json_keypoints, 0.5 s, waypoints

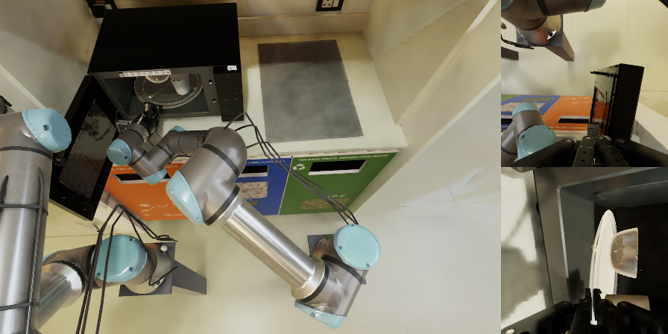R 598 313 78, 91 -19 -37, 36 -7 93, 6. L 248 476 289, 8 0 -100, -2 100 0, 0. Camera -131 -36 921, 47 -1 -88, -4 -100 -2
{"right": {"points": [488.5, 336.0, 122.5, 593.1, 313.5, 66.5, 602.3, 311.7, 90.3]}, "left": {"points": [238.6, 476.2, 408.8, 248.1, 486.2, 289.1, 248.6, 466.0, 289.2]}}

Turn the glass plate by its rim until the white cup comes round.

{"right": {"points": [491.9, 342.1, 124.2, 593.2, 317.4, 61.8, 607.3, 314.4, 97.9]}, "left": {"points": [238.4, 476.2, 408.7, 248.0, 486.1, 289.1, 248.5, 466.1, 289.1]}}
